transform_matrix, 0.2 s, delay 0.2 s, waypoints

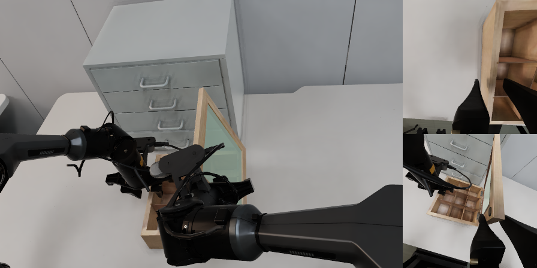R 195 -71 248, 69 4 -72, 28 -94 21, 35. L 285 125 84, 8 0 -100, 8 -100 0, 47. Camera -123 -197 779, 63 23 -74, 14 -97 -18
right matrix: 0.667 0.279 0.691 0.195 0.350 -0.936 0.041 -0.071 0.658 0.215 -0.722 0.248; gripper: 0.035
left matrix: 0.994 0.082 0.076 0.285 0.082 -0.997 0.004 0.125 0.076 0.002 -0.997 0.084; gripper: 0.047

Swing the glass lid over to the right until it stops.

right matrix: 0.669 0.273 0.691 0.196 0.350 -0.936 0.031 -0.074 0.656 0.221 -0.722 0.245
left matrix: 0.993 0.081 0.087 0.290 0.081 -0.997 0.010 0.125 0.087 -0.003 -0.996 0.069
